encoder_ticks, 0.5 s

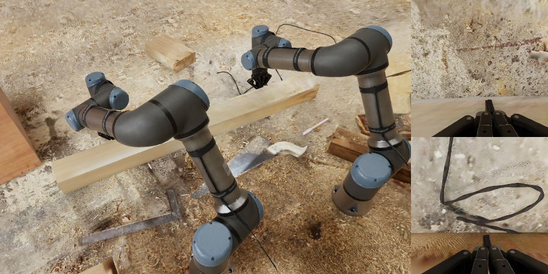R joints -76 -125 -82 -74 93 12, 649 -271 48, -20 0 -98, 2 -100 0, 0. L joints -67 -126 -82 -74 94 21, 635 450 48, -21 -1 -98, 2 -100 1, 0. Camera -339 482 1147, 58 -27 -77, -42 -91 0
1180,623,1114,1204,3103,2185,0,1285,618,1119,1204,3121,2289,0

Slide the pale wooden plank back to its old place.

1183,639,1100,1201,3104,2187,0,1288,635,1104,1202,3122,2292,0
